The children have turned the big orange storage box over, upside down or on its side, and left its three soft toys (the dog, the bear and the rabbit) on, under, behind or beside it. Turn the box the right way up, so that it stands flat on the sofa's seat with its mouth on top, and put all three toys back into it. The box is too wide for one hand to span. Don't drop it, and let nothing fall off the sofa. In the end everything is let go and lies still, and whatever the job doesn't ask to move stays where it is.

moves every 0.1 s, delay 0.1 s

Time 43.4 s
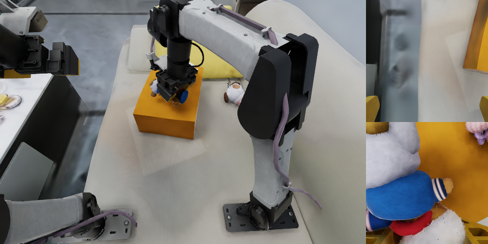C555 R498601345492599506574502567045 L422569329501589546600498502094

R501495510504500500500
R502497508503500499500
R502500505
R502500504
R502500502
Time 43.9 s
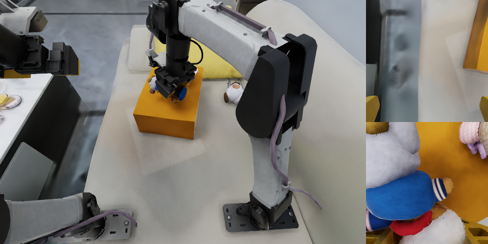C555 R497600346491599508574501567045 L422569329501589546600498502094

hold
hold
hold
hold
R513500494 L511503508500505500500
R527500487 L522507515501510501500
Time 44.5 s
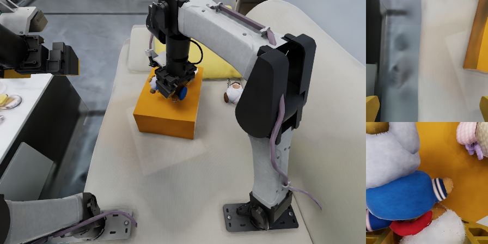C555 R497600347492599509574500568045 L422569329501589546600498501094

R550499476 L539513527501517501500
R566491469 L549517534500522502500
R573487465 L556520539500525502500
R573490464 L558521540500526503500
R572499463 L559521539501527503500
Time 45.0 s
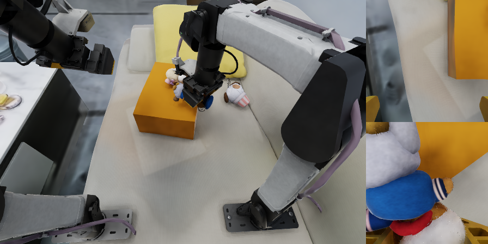C555 R523600336494599509576499565045 L443576345514588546596500471094

R570506462499497501500 L560520539501528503500
R564521463499496502500 L560517541503529503500
R558533465499495503500 L563511543505530502500
R548550468499494503500 L565505544507531500500
R540559471499493503500 L566504544508532499500
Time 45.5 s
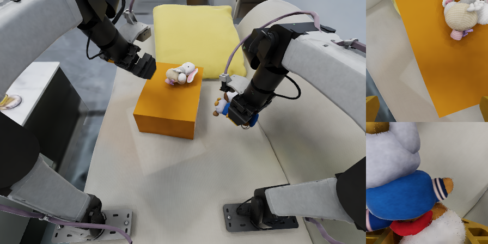C555 R552609324494599511578498563045 L467587362525590537579503438094

R532566473498493503500 L566505543508532499495
R527567474498493503500 L565506542507532499495
R514558479498494504500 L557504535507528498500
R502548483498495504500 L547502528506524498500
R495538488498496504500 L530496515505516498500
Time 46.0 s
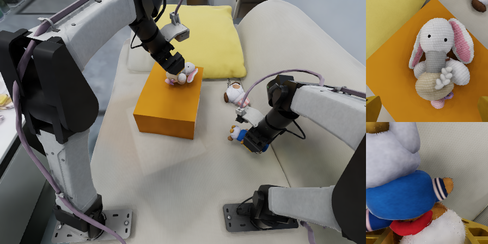C555 R564632318494599511576497565045 L489594378535589530555506417090

R494532488497498504500 L519490509505510497500
R494521489497499504514 L511488503504506497500
R495512490497500504514 L509488502503505497500
R495507491498500504508 L508491502502504497500
R495506492498501504500 L508492503502504497500
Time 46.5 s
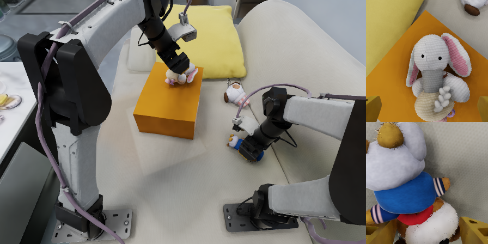C555 R564640317494599510573498568058 L494593381538588529547508412090

R495497492499501504500 L507495502502503498500
R495487492499501504500 L504499500
R496471494499501503500 L503500500
R498456502502501502500
R499455510506501501500
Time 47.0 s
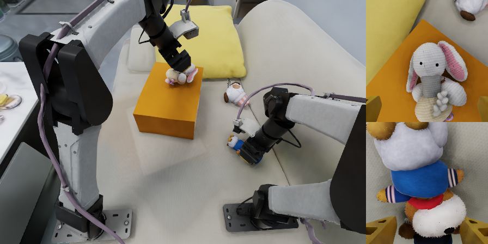C555 R563636313491600504573504568058 L495592381540587529545509411090

R499460510506501501500
R499476505504501502500
R498487504503501502500
R498493502503501502500
R498493502
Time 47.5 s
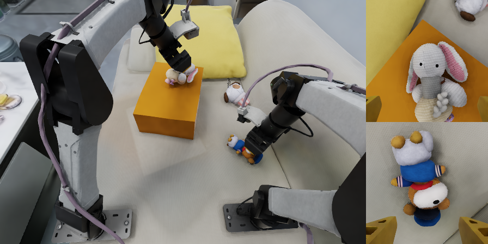C555 R563626315491599507574501568058 L496592382541587529545509411090

R498494502
R498494502
R499494502
R499496501
hold
hold
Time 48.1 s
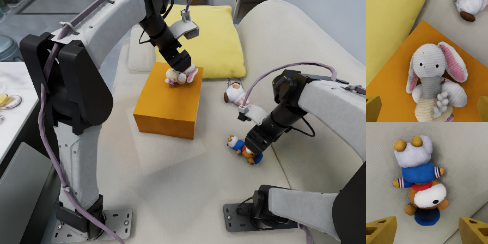C555 R563624315490599510574501567058 L496592382541587529545509411090

hold
hold
L504506503497497503500
L509513506495494505500
L516529512494490508500
L519541516495486509500
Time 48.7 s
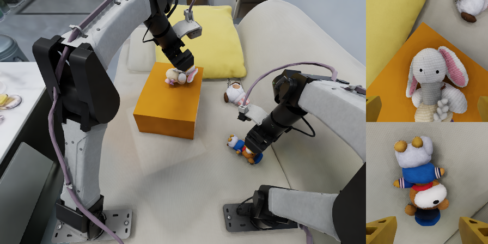C555 R563624315490599510574501567058 L499595383537589528546508412090

L513543515495488507500
L506539513496490505500
L501527512499493503495
L500519511500495502495
L496514505499496502490
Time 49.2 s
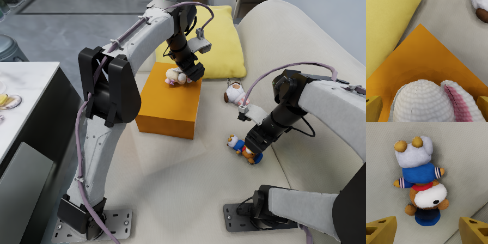C555 R563624315490599510574501567058 L505609388530591528553509415086

L495513502497497502490
L495508501498497502490
L495507500498498502490
L495505500498498502490
L495503500499498501490
